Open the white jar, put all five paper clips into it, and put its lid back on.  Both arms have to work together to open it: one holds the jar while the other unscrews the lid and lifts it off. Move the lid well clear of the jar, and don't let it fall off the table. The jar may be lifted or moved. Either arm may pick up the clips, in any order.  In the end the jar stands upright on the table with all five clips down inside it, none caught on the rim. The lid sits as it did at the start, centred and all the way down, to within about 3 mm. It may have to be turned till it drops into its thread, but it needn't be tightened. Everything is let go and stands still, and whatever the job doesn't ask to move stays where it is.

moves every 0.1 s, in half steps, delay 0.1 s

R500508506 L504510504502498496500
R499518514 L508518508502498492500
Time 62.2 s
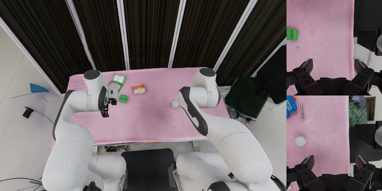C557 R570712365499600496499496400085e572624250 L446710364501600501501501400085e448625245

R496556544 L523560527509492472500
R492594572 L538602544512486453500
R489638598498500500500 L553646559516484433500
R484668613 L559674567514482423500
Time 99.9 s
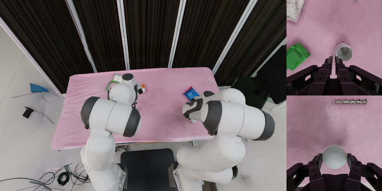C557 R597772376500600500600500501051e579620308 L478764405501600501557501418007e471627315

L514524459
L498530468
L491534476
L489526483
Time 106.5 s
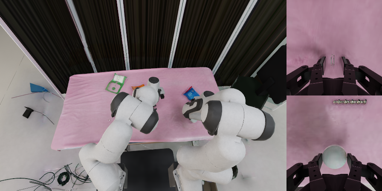C557 R597772376500600500600500501051e579620308 L518785414501600500525500403033e491648329

hold
hold
hold
hold
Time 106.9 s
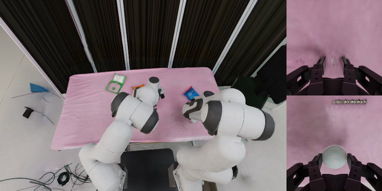C557 R597772376500600500600500501051e579620308 L518785415501600500524500403033e491648329

hold
L498498498500500500467
L498496498500500500467
L498496498500500500468
L496498500500500500483
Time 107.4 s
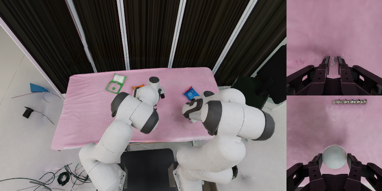C557 R597772376500600500600500501051e579620308 L519785415501600500524500403012e491648329

L496490500500500500493
L496484500500500500493
L486458495500502500493
L475434489500504500493
L435416471500514502493
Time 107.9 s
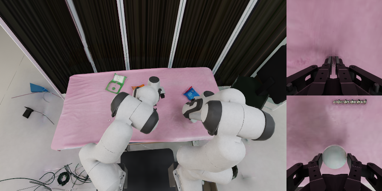C557 R597772376500600500600500501051e579620308 L519784415501600501524500403007e490647328

L399404447498522502493
L368412425496528504493
L350422410496532504493
L359442408496530502493
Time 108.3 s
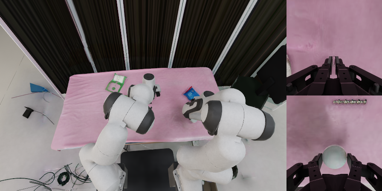C557 R597772376500600500600500501051e579620308 L507774414501600502515501401007e484639324

L370458413498530500493
L394474424500526500493
L413482435500522502493
L439490449500518502493
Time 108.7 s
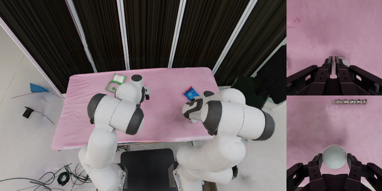C557 R597772376500600500600500501051e579620308 L489769405502600500503500400007e474630319

L456494460502514502493
L472502470502510502493
L479508475502508502493
L485508479500506502493
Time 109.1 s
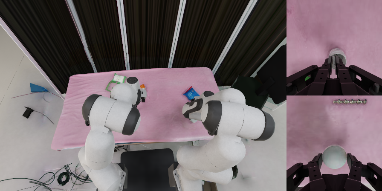C557 R597772376500600500600500501051e579620308 L484770402502600500498500400007e471629318

L489508481
L491506485
L493504488
L493504488
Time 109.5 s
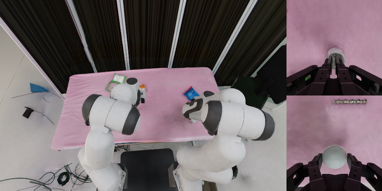C557 R597772376500600500600500501051e579620308 L483771401502600500497500400007e471629318

L491502487
L491502487
L491502487
L491502487
L491502487
L491502487
L493500490
L496496494
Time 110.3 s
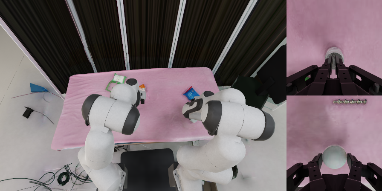C557 R597772376500600500600500501051e579620308 L483772400501600500497500400007e470629318

L498494496
L500492498
L498492498
L498492498
L498492498
L498492498
L498492498
L500492498
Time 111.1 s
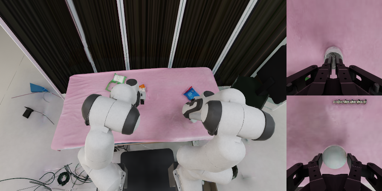C557 R597772376500600500600500501051e579620308 L482772400501600500496500400007e470629318

L500492498
L502492496
L502494496
L500496496
